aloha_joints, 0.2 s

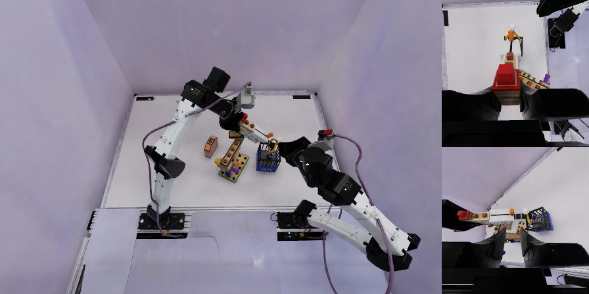R joints 46 34 52 -39 37 58, 212 -201 298, 95 11 -29, -12 -74 -67, 35. L joints -37 121 150 -86 39 43, 298 -31 313, -5 -76 -65, -100 5 1, 31. Camera -178 27 953, 51 1 -86, 0 -100 -2
[-0.647, 2.119, 2.622, -1.496, 0.689, 0.749, 0.38, 0.799, 0.601, 0.915, -0.683, 0.647, 1.011, 0.42]

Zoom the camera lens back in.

[-0.655, 2.131, 2.627, -1.513, 0.672, 0.752, 0.00, 0.640, 0.617, 0.883, -0.560, 0.430, 0.902, 0.41]
